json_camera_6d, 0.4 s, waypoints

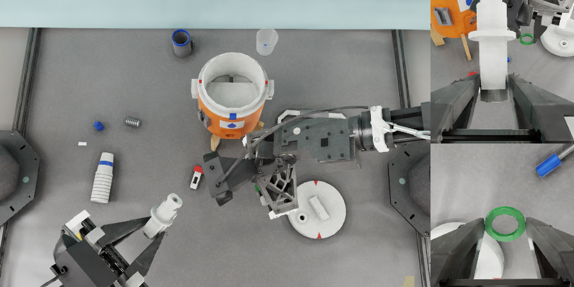R 91 81 738, -6 40 91, -29 -88 37, 33. L -90 123 548, 62 -48 62, 69 71 -15, 23. Camera 810, 0 -28 -96
{"right": {"position": [0.091, 0.081, 0.738], "rotation": [-0.954, 0.246, -0.172, -0.293, -0.883, 0.366], "gripper": 0.033}, "left": {"position": [-0.090, 0.123, 0.548], "rotation": [0.366, -0.520, -0.772, 0.690, 0.708, -0.150], "gripper": 0.023}}

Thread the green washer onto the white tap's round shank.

{"right": {"position": [0.060, 0.076, 0.659], "rotation": [-0.908, 0.113, -0.404, -0.327, -0.794, 0.512], "gripper": 0.000}, "left": {"position": [-0.051, 0.185, 0.618], "rotation": [0.348, -0.522, -0.779, 0.797, 0.602, -0.048], "gripper": 0.000}}
